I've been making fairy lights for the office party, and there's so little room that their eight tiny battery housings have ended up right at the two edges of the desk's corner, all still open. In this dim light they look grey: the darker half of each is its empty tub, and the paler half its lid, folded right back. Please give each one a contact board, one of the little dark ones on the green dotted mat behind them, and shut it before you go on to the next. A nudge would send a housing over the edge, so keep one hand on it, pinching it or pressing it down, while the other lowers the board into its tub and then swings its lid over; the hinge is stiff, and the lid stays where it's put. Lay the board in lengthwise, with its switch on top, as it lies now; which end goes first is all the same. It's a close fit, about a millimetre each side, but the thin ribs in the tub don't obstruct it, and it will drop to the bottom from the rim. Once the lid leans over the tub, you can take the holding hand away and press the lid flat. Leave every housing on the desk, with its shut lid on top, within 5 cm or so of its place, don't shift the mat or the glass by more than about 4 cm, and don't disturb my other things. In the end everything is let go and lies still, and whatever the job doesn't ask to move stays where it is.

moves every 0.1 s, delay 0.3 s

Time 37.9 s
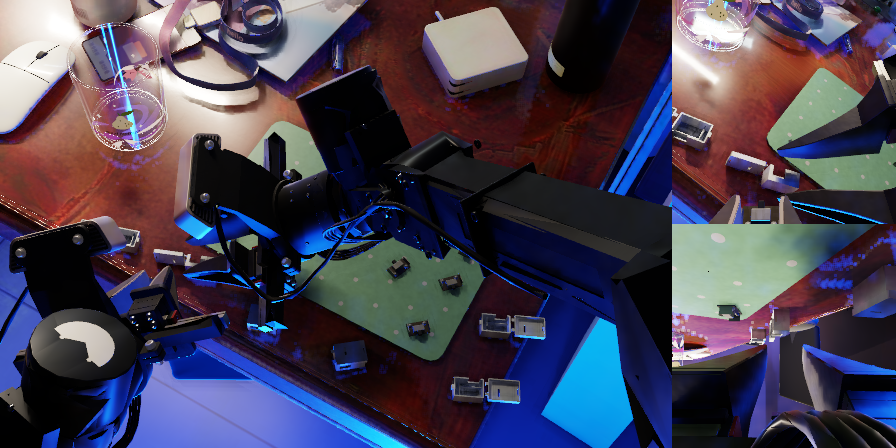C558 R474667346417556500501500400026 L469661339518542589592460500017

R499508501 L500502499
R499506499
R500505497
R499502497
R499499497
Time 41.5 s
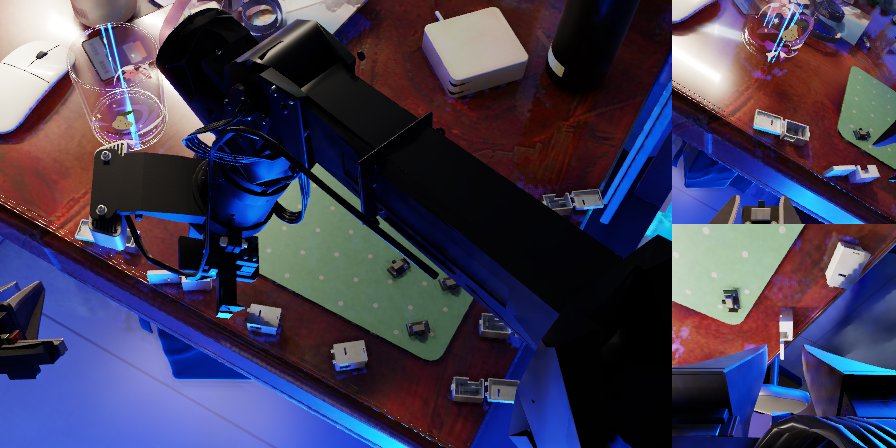C558 R475665344464593499506501400026 L445659335530542585591461487017

R504505501
R503505502
R503505502
R502504501
R502502501
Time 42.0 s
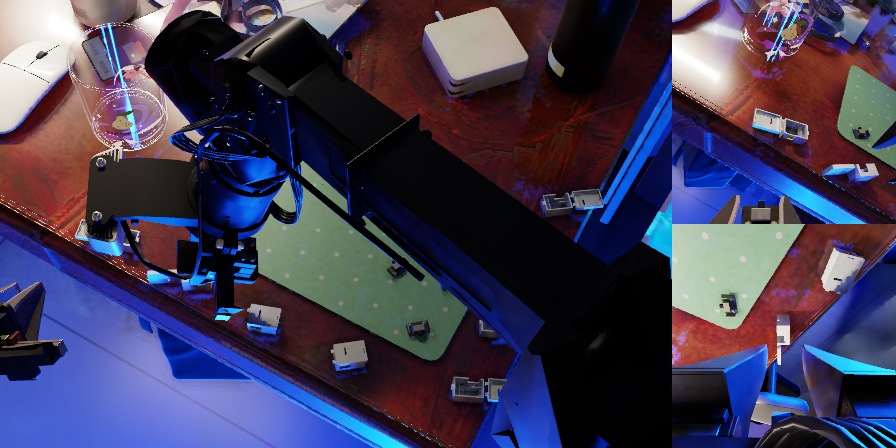C558 R476665344467594498507500400026 L445659335531543585591461487017

hold
hold
hold
hold
hold
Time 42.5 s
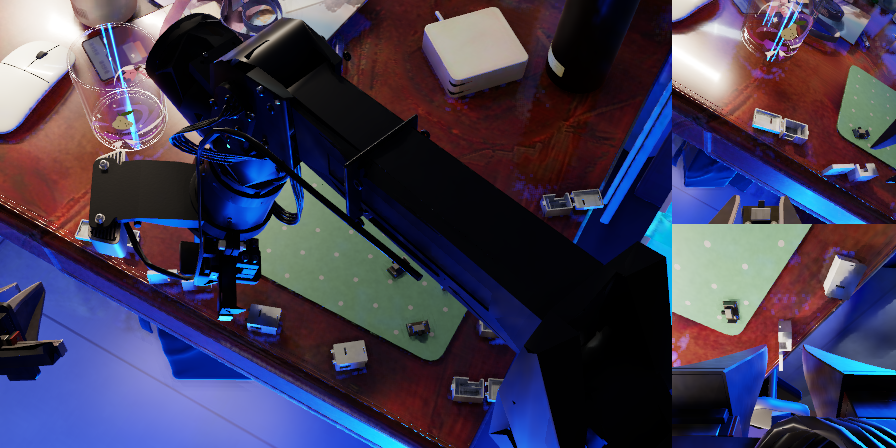C558 R477666344469595498506500400026 L445659334531543585591461487017

R500504500
R501508501
R501509502
R499507502
R498504502
R498501501
R498499501
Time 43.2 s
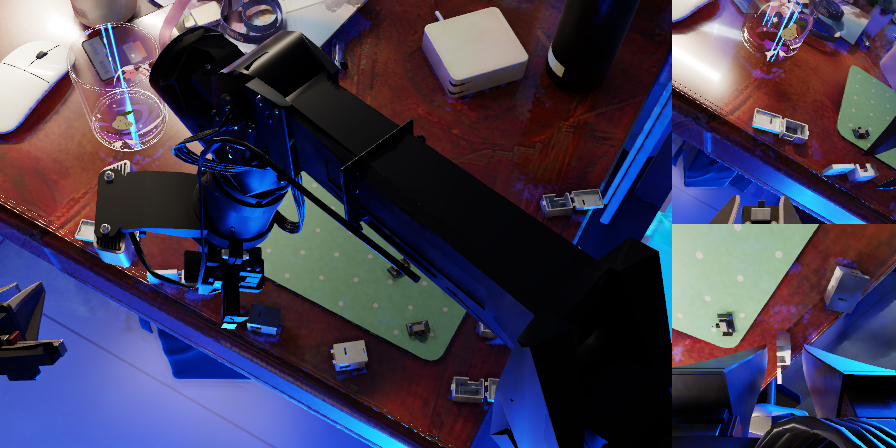C558 R477670344470595497506499400026 L445659334531543585591461487017

hold
R499497501501500501481
R499497501501500500481
R499496501501500500492
R499497500
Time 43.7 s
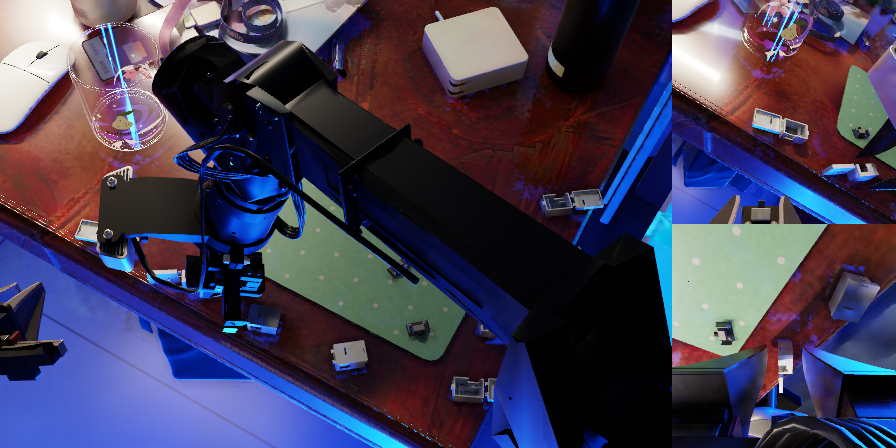C558 R477672344470595498506499400020 L445659334531543585591461487017

hold
hold
R500495500
R501492500
R499490500506502500500
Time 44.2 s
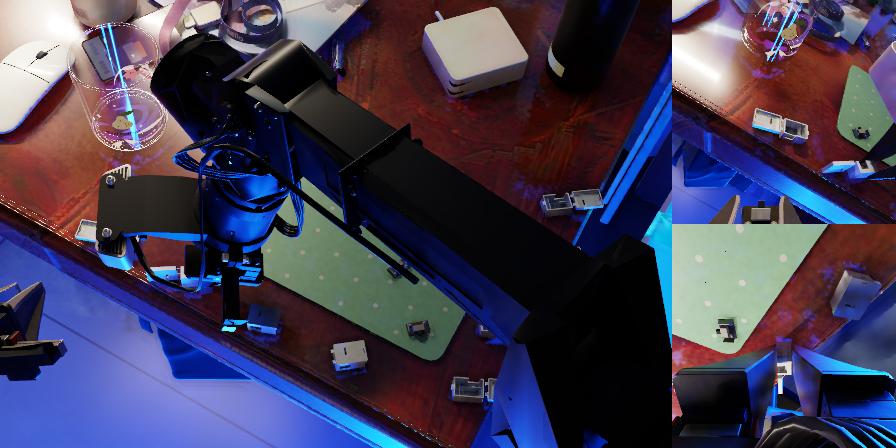C558 R477671344470595498506500400010 L445659334531543585591461487017

R499491500511503500500
R495490503519504501500
R494491507523505502500
R494493509526506502500
R495494510528506502500
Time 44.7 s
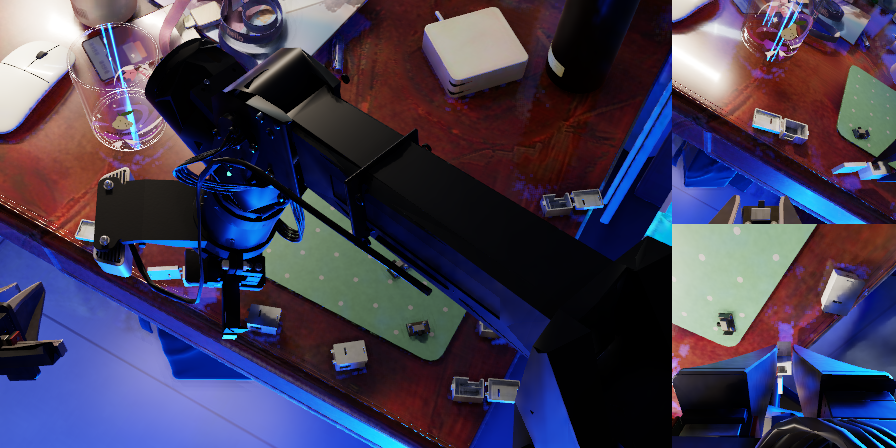C558 R478668343471596507505509401010 L445659334531543585591461487017

R495494510528506502500
R494494510528506502500
R495494511528507502500
R496494510528506502500
R497495509525506502500
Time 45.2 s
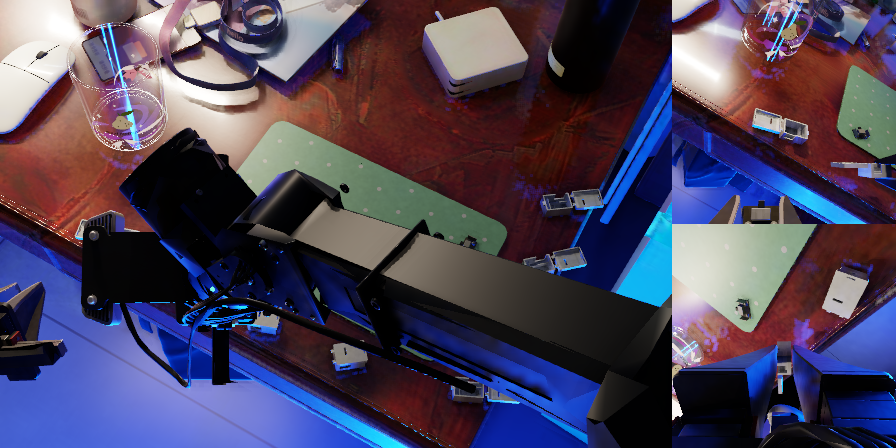C558 R477668343474585545500547411010 L445659334531543585591461487017

R496496509523505502500
R497497508519505502500
R498500507515504502500
R499503505509503501500
R499504504504502501500
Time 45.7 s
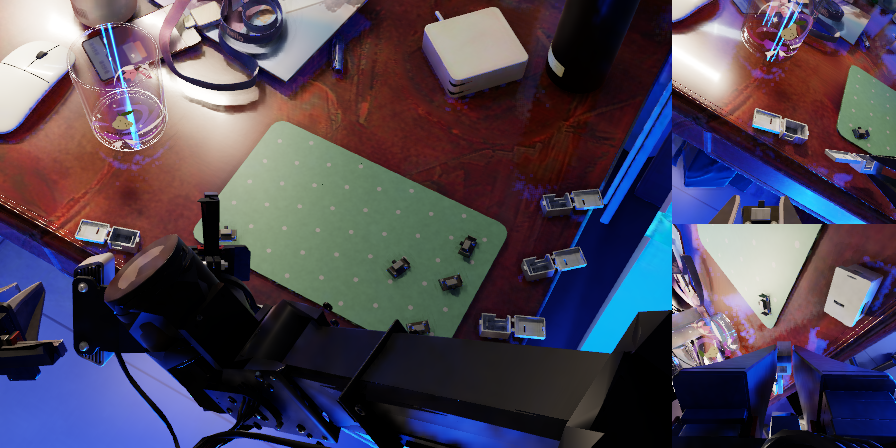C558 R476668345478563575495576435010 L445659334531543585591461487017

R500504503
R500505502
R500504502
R501503502
R501502502
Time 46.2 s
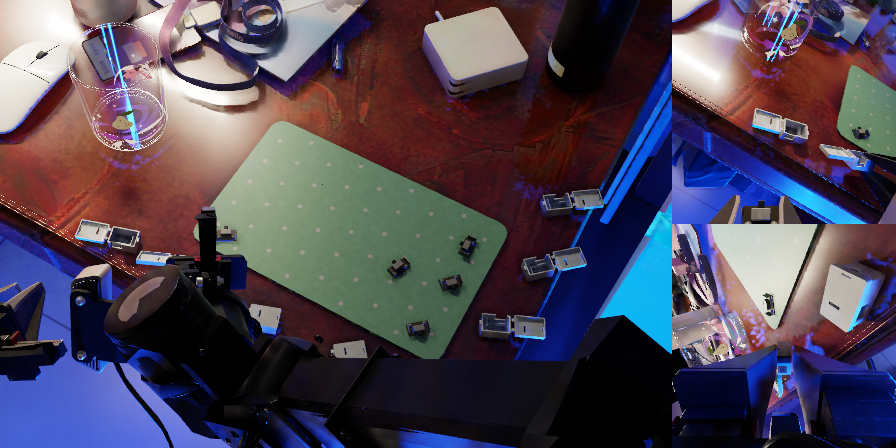C558 R475669346479555581493581442010 L445659334531543585591461487017

R500502502
R500501502
R500501502
hold
hold
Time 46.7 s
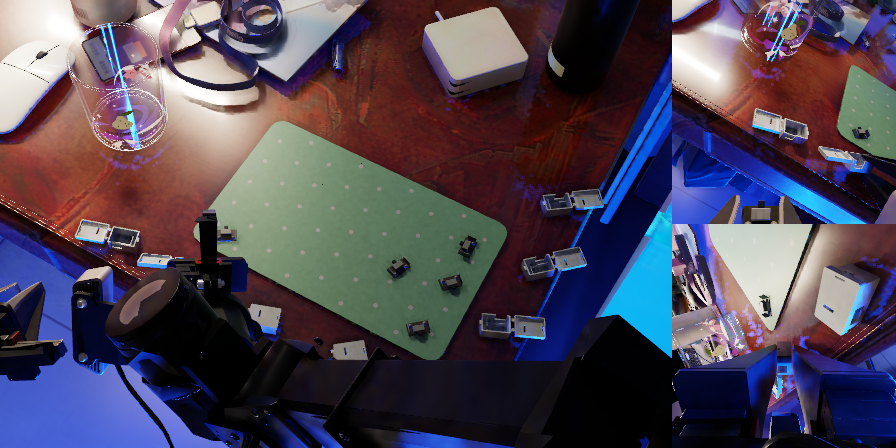C558 R475670346479555581493581442010 L445659334531543585591461487017

hold
hold
hold
R500500501500500500504
R500500502
R500500502500500500505
